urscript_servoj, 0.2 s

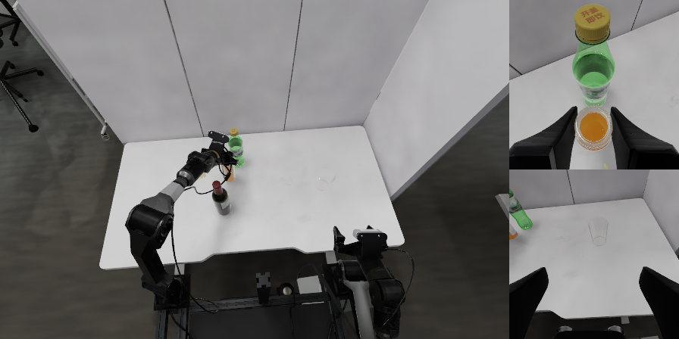R joints -4 1 -29 3 65 0, 103 -303 249, 86 3 -51, -2 -100 -9, 99. L joints -27 106 -79 0 25 1, 460 91 188, 61 -30 -74, -45 -90 -1, 34. Camera -136 -6 1068, 51 -1 -86, -6 -100 -3
servoj([-0.0740, 0.0104, -0.5016, 0.0557, 1.1324, -0.0009]) # right
rq_move(0) # right
servoj([-0.4643, 1.8436, -1.3848, 0.0032, 0.4295, 0.0226]) # left
rq_move(167) # left

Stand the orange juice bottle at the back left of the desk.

servoj([-0.4662, 1.8282, -1.4155, 0.0107, 0.4221, 0.0093]) # left
rq_move(175) # left
